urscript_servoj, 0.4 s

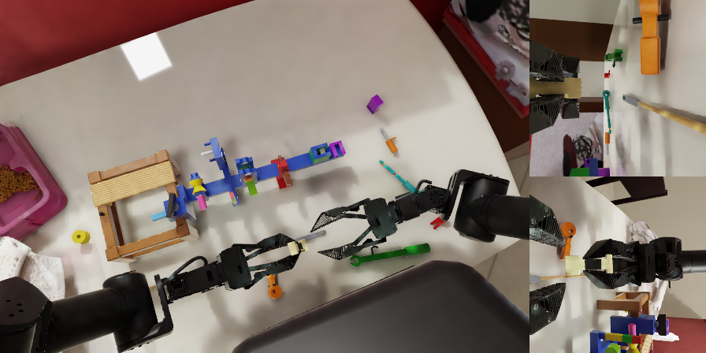R joints -18 -48 82 -61 -32 -56 37, 196 -100 88, 1 97 -26, 100 -1 -1, 44. L joints -52 36 -131 -79 -143 45 0, 197 -51 106, -1 -96 -27, 100 -1 0, 14. Camera 168 29 942, 23 -8 -97, -33 -94 0
servoj([-0.3130, -0.8353, 1.4272, -1.0721, -0.5592, -0.9794, 0.6511]) # right
rq_move(138) # right
servoj([-0.9161, 0.6314, -2.2813, -1.3829, -2.4882, 0.7816, 0.0046]) # left
rq_move(216) # left

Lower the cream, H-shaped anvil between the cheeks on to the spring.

servoj([-0.3190, -0.8133, 1.4284, -1.0808, -0.5361, -0.9566, 0.6267]) # right
rq_move(136) # right
rq_move(255) # left
